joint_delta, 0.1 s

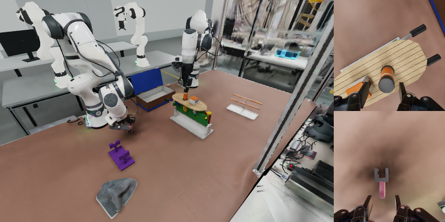R joints 30 -9 -21 -163 28 132 29, 238 -401 89, -40 34 -85, -65 -76 0, 39. L joints -46 19 -10 -90 4 110 59, 390 1 300, 0 0 -100, -90 43 0, 50. Camera 1050 -716 775, -63 52 -58, 64 77 0

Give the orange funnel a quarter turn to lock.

R504502501502507513501501 L501497500495499501502499
